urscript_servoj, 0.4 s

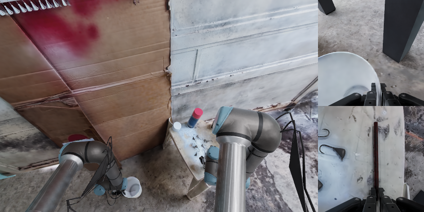R joints 82 -7 113 -194 -91 220, 424 -237 467, -3 -1 -100, -75 -67 3, 7. L joints 100 30 76 -167 -111 -25, 218 382 200, -38 -43 -82, -67 74 -8, 10. Camera 121 -12 1663, 56 11 -82, 11 -99 -6
servoj([1.4237, -0.1296, 1.9752, -3.3945, -1.5877, 3.8400]) # right
rq_move(235) # right
servoj([1.7459, 0.5284, 1.3190, -2.9209, -1.9377, -0.4422]) # left
rq_move(226) # left

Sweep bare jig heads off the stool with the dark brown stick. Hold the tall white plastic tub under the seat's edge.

servoj([1.4243, -0.2156, 2.0423, -3.3763, -1.5877, 3.8406]) # right
rq_move(255) # right
servoj([1.7453, 0.4876, 1.3800, -2.9422, -1.9377, -0.4428]) # left
rq_move(255) # left
